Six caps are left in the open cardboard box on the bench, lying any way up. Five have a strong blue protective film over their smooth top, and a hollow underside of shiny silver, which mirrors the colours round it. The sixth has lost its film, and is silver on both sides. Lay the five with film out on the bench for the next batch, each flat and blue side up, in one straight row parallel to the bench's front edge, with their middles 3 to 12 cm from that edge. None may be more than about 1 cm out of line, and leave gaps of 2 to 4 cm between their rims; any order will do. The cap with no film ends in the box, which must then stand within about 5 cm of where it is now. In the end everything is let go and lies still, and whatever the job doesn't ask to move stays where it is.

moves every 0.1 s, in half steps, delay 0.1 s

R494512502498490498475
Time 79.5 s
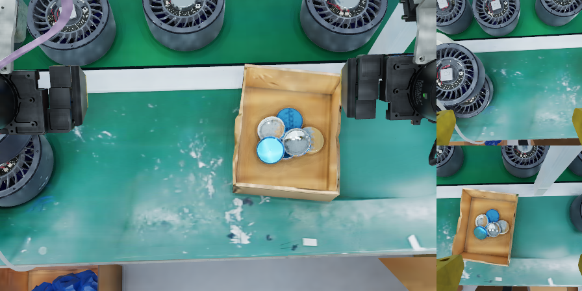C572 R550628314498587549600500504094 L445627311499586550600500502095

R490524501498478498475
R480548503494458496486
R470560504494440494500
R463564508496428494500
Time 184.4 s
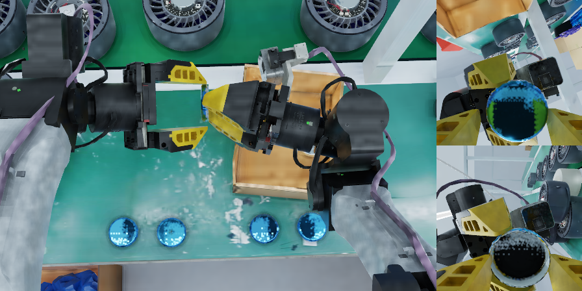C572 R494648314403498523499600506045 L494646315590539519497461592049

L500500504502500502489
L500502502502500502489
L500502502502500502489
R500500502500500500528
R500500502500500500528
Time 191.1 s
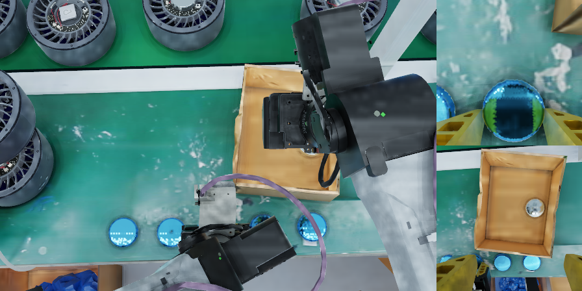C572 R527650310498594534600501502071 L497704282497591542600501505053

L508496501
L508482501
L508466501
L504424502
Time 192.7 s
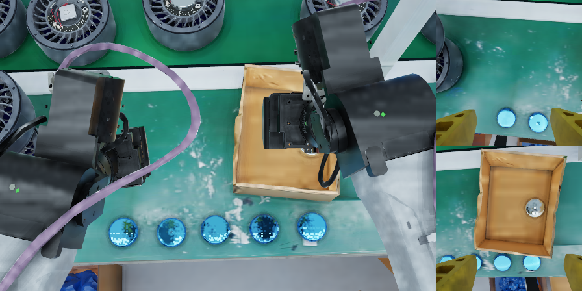C572 R527650310498594534600501502071 L460651303492589544599502514060

L454424527496526494500
L479446517496524494500
L493460510498520494500
L508476503501516492500
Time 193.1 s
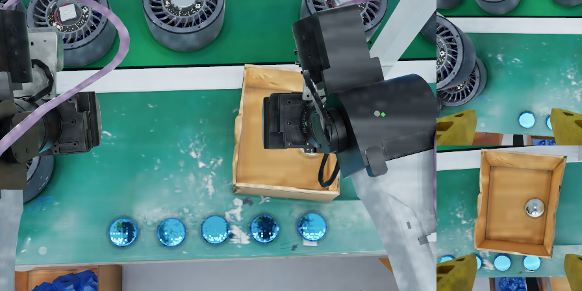C572 R527650310498594534600501502071 L449640308493590542600504508060

L510484501503510492500
L512486501503508492500
L512486505505506492500
L510484505505504492500
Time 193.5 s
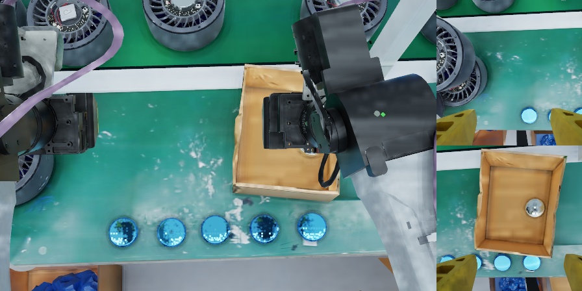C572 R527650310498594534600501502071 L449640307495591540600504504060

L510484507507502492500
L510484507507502492500
L509484509507502492500
L509484509507502492500
L509484509507502492500
L509484509507502492500
L509484509507502492500
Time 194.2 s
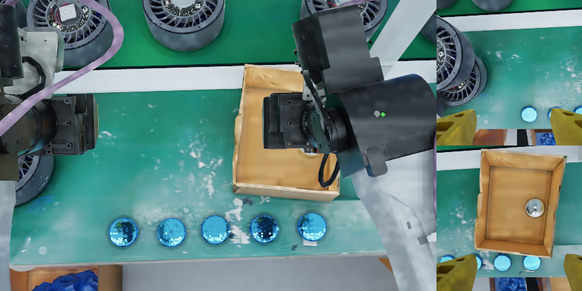C572 R527650310498594534600501502071 L449640307496591540600503503060

L508486507506502494500
L506490504504500496500
L504494502
L502496502
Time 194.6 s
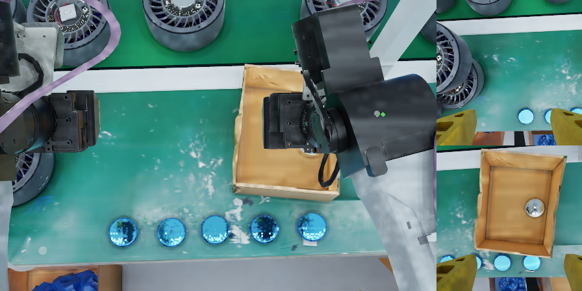C572 R527650310498594534600501502071 L450638308498591542600501503060

L502496502
hold
hold
hold
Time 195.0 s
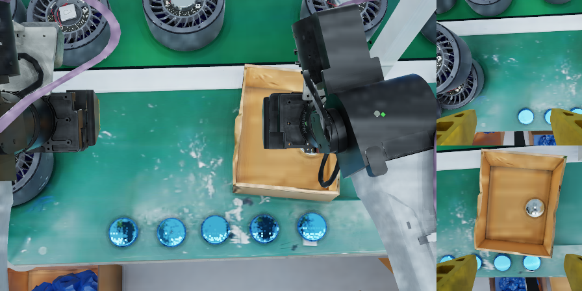C572 R527650310498594534600501502071 L450638308498591542600501503060

hold
hold
hold
hold
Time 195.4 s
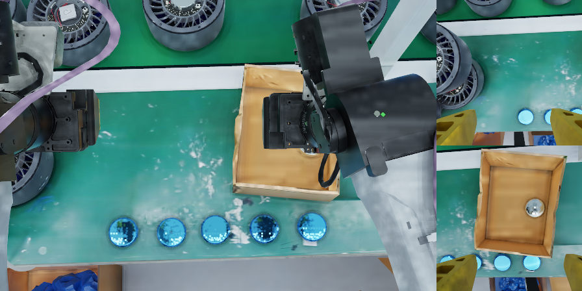C572 R527650310498594534600501502071 L450638308498591542600501502060

hold
hold
hold
hold
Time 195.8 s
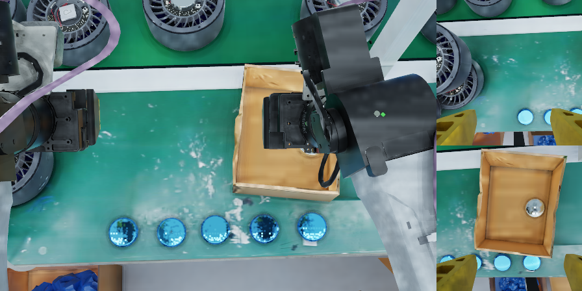C572 R527650310498594534600501502071 L450638308498591542600501503060

done
